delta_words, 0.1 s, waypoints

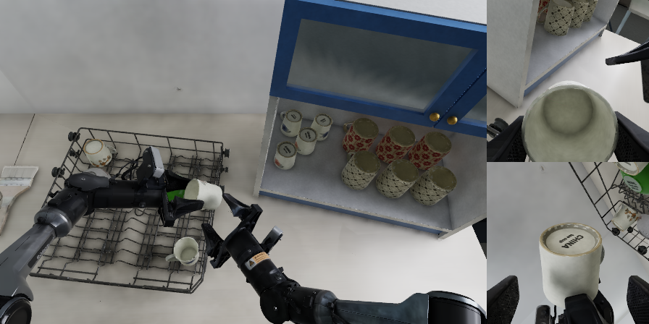R -27 636 255, -55 20 81, -51 69 -52, 82. L -83 631 297, 89 41 21, 34 -29 -89, 61. Camera 871, 4 85 52, 100 -4 0

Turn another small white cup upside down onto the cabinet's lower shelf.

R left 22 down 6 away 34 tipaway 1 ccw 1 tipleft 1 open 1 L near 1 tipleft 1 close 19
